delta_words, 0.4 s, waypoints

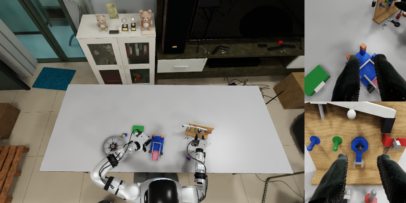R 345 1084 328, 21 18 96, 98 0 -21, 34. L -14 946 271, 66 53 53, 62 0 -78, 18. Camera 1169, 0 87 49, 100 0 0

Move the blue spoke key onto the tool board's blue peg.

R right 6 down 5 away 33 ccw 1 open 1 L right 0 tipaway 0 open 1
